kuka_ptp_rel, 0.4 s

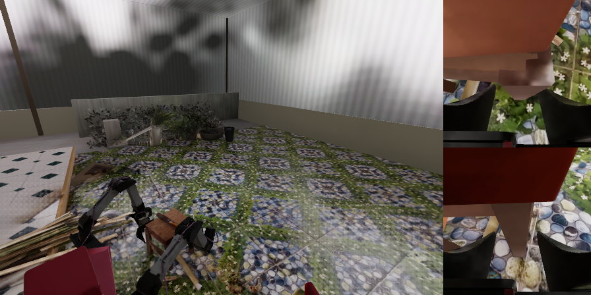R joints 11 167 98 36 -71 -29, 484 -54 123, 8 98 -17, 100 -8 -4, 69. L joints 1 144 66 -24 65 104, 312 174 126, -8 -91 -41, -100 9 0, 69. Camera -270 -903 1171, 75 58 -33, 61 -79 0

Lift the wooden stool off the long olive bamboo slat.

R: PTP_REL {A1 -3.14, A2 -2.52, A3 -5.97, A4 -1.50, A5 -0.80, A6 -4.69}
R: GRIP(69.6)
L: PTP_REL {A1 5.75, A2 -6.70, A3 -8.80, A4 4.42, A5 -3.16, A6 -0.68}
L: GRIP(69.7)
